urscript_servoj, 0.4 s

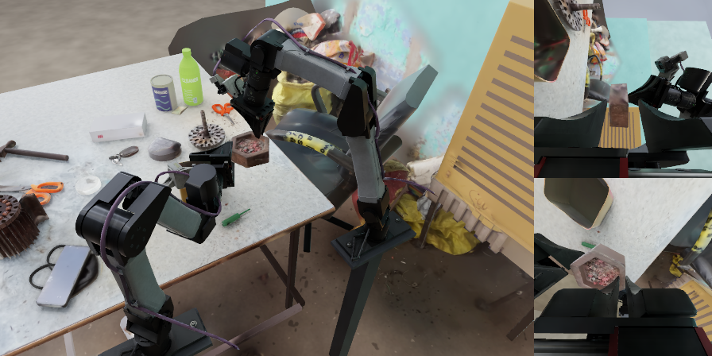R joints 31 110 121 -86 0 3, 314 -116 225, 23 14 -96, 48 -88 -1, 12. L joints -53 90 29 63 -24 -90, 290 -16 202, 87 -48 3, -2 3 100, 62. Camera -426 276 829, 64 -36 -68, -49 -87 0
servoj([0.5480, 1.9114, 2.1119, -1.4986, -0.0039, 0.0456]) # right
rq_move(220) # right
servoj([-0.9269, 1.5669, 0.5067, 1.0957, -0.4257, -1.5738]) # left
rq_move(72) # left

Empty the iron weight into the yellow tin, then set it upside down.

rq_move(255) # right
servoj([-0.9049, 1.6405, 0.5725, 1.0796, -0.4025, -1.5547]) # left
rq_move(73) # left
